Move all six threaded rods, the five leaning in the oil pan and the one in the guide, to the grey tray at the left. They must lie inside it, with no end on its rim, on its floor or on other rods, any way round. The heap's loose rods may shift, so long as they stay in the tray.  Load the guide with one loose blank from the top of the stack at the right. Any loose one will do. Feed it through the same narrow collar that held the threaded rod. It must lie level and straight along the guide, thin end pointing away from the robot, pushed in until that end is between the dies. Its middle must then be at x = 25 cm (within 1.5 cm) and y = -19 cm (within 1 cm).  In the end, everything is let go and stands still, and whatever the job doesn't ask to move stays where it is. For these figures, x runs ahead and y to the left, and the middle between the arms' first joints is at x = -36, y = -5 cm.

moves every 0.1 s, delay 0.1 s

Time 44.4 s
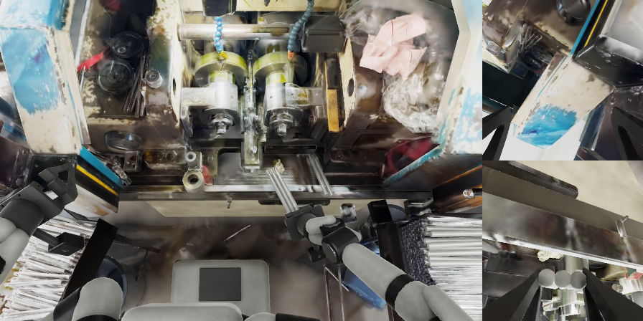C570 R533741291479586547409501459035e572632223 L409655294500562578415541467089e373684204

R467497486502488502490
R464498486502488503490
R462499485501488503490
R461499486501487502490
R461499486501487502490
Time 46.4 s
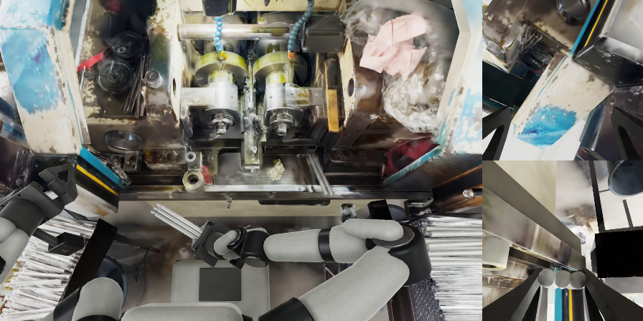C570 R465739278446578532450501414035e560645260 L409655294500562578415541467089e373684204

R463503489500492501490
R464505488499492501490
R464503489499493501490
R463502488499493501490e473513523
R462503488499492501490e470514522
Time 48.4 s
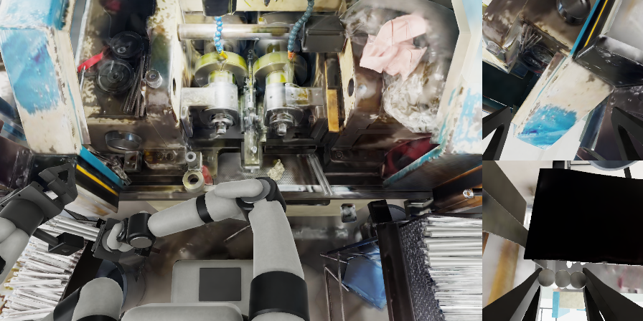C570 R398744278438576520473503404035e505670284 L409655294500562578415541467089e373684204

R461501489497497501490
R461501490497497501490
R461503491498496501490
R466502490499496501490
R474505490499497500490
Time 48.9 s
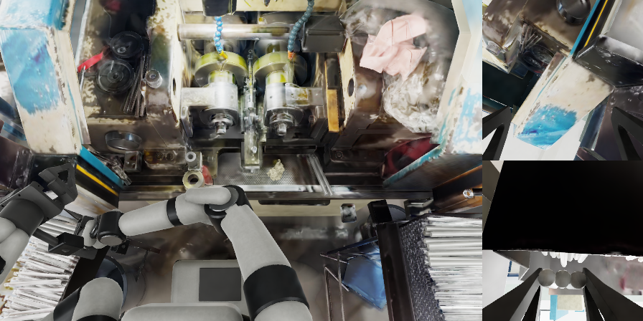C570 R381746279438576518474502403035e491673281 L409655294500562578415541467089e373684204

R479508488498497500490
R482508490499497500490
R485505491
R487504489498498501490
R490503488498497501490e494511494
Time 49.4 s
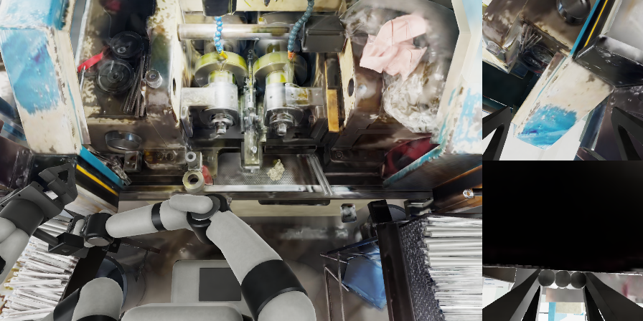C570 R376751280439577517475502403035e483675277 L409655294500562578415541467089e373684204

R492504490e495512494
R492504491
R492503492
R493501489499498500490
R493500488
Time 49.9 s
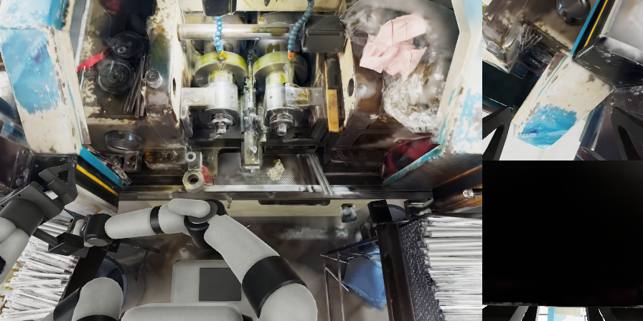C570 R375755280439578517476502403035e482679275 L409655294500562578415541467089e373684204

R494499490
R495499491e498506497
R495498492e499506498
R496498491
R497498491
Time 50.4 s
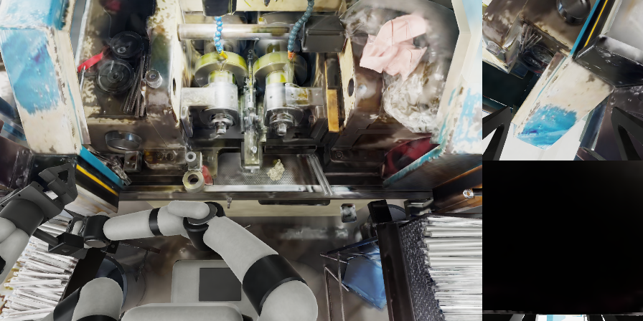C570 R374755279439578517476502403035e481680275 L409655294500562578415541467089e373684204

R497498492
R496498491
R496498491
R496497491
R496497491
R496497491
R497497491
R497497491
R497498493
R497499494
R497499494
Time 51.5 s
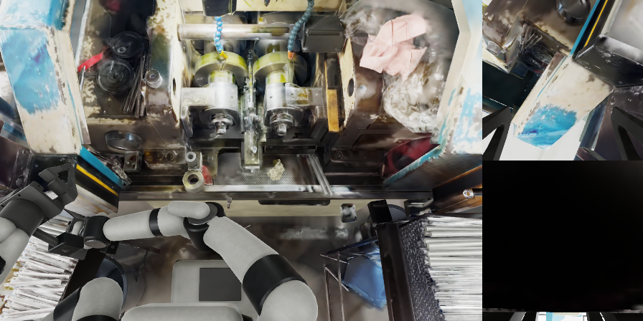C570 R374755279439578516476502403035e481680275 L409655294500562578415541467089e373684204

R497499495
R497499495
R497498494
R497498494
R497498494
R497498494
R497498494
R497498494
R497498494
R498498496
R499499498
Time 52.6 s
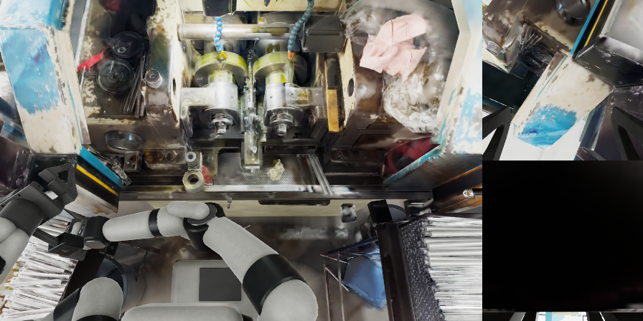C570 R373755278439578515477501403035e481680274 L409655294500562578415541467089e373684204

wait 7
R500500499500500500514
R500500499500500500511
R500499499500500500510
R503503503
R506507506
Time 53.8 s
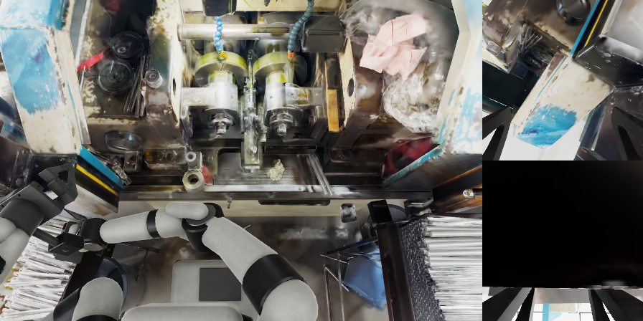C570 R371753275437577514479500402044e480680275 L409655294500562578415541467089e373684204

R506507506
R507505506
R508502506
R510494503500502497500
R513492503500502496500
R521490504500503496500
R528491505500503496500
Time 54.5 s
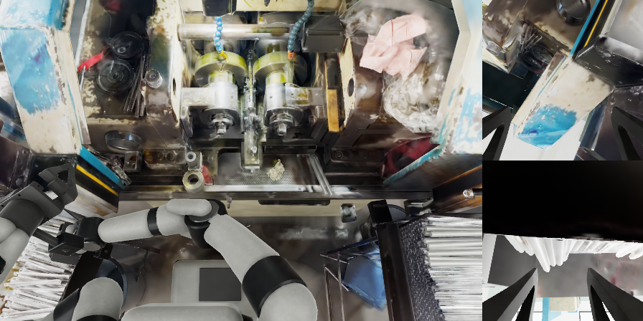C570 R372747274437577513478499402044e483679276 L409655294500562578415541467089e373684204

R539498506501504495500e533503513
R545503508501505495500e538505512
R537507508500504495500
R537508509501504496500
R539504508501504497500
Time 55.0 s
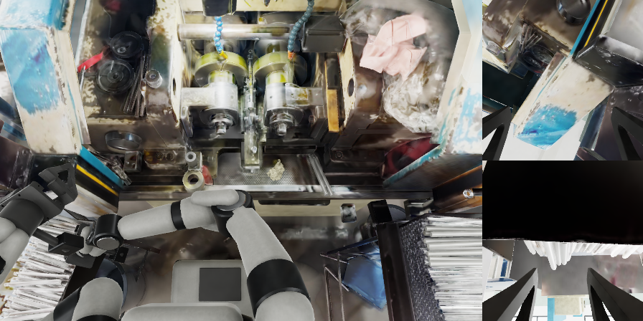C570 R387742273440579516475500403044e498678281 L409655294500562578415541467089e373684204

R540505504500504497500
R542507509501505496500
R543505508501505497500
R540504506500504497500
R542507508500505496512
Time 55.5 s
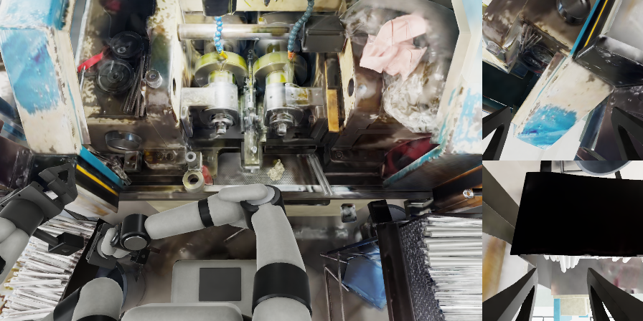C570 R404741272442580517471499404044e513677283 L409655294500562578415541467089e373684204

R543506509500507496512
R540506508500507497507
R541506510500507497500
R543506511500508496500
R541506512500508496500
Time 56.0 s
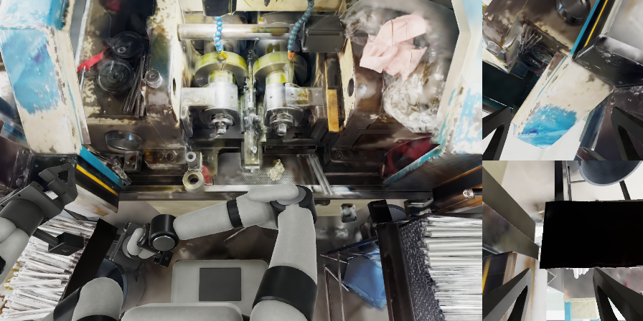C570 R419740273445581520464499407055e527674282 L409655294500562578415541467089e373684204

R541506512500508496500
R543505511500508496500
R541505511500508496500
R541506512500509496500
R542504512500509496500
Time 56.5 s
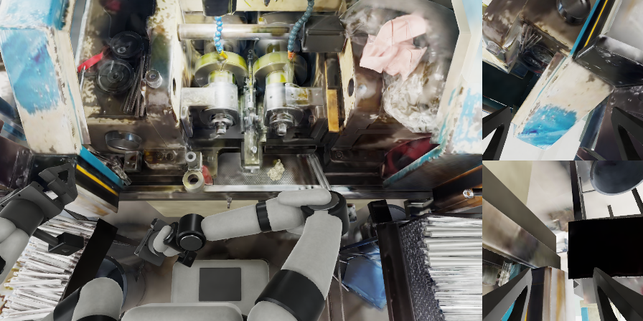C570 R436741276450583524455498411055e541668277 L409655294500562578415541467089e373684204

R541504511500508496500
R541504512500508496500
R542504511499508496500
R540504509499508497500
R540503511499509497500
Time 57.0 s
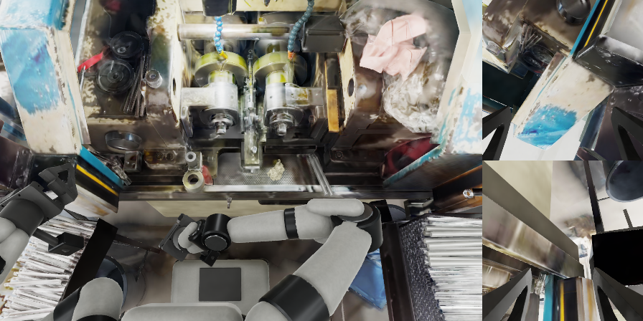C570 R453741280456585529444500417055e553661270 L409655294500562578415541467089e373684204

R541503510499509497500e519474480
R539503511499508497500e515474481
R540503512499508497500
R541502514499510498500
R539502511499509498500
